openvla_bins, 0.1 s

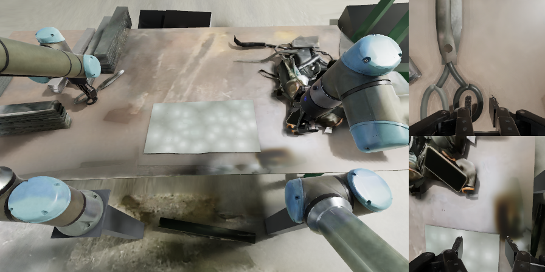R 291 -53 633, 0 28 96, 2 96 -28, 60. L -541 -188 942, 0 52 86, 82 48 -29, 26. Camera 745, 0 -52 -86

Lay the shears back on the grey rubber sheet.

128 128 128 128 128 128 174 128 128 128 128 128 128 76
